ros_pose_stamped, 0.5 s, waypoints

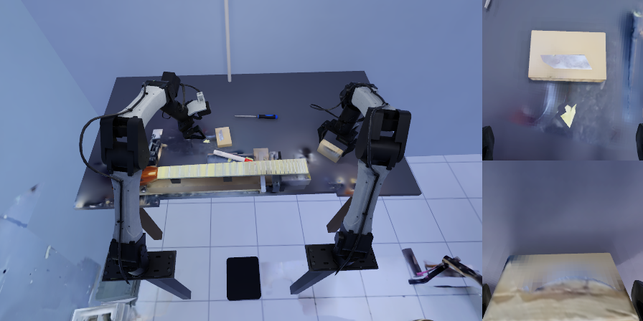R 393 -365 46, -13 12 -98, -70 -72 1, 97. L 476 136 90, 10 -56 -82, -98 -18 1, 98. Camera -173 10 838, 55 -2 -84, -4 -100 0
right_pose: {position: {x: 0.3926, y: -0.3649, z: 0.0462}, orientation: {x: -0.923, y: 0.376, z: 0.082, w: 0.030}}
right_gripper: {position: 0.0972}
left_pose: {position: {x: 0.4758, y: 0.1360, z: 0.0896}, orientation: {x: 0.733, y: -0.612, z: 0.227, w: 0.193}}
left_gripper: {position: 0.0976}

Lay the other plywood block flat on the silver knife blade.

right_pose: {position: {x: 0.3930, y: -0.3650, z: 0.0448}, orientation: {x: -0.923, y: 0.376, z: 0.081, w: 0.031}}
right_gripper: {position: 0.0738}
left_pose: {position: {x: 0.4758, y: 0.1359, z: 0.0896}, orientation: {x: 0.733, y: -0.612, z: 0.227, w: 0.194}}
left_gripper: {position: 0.0982}
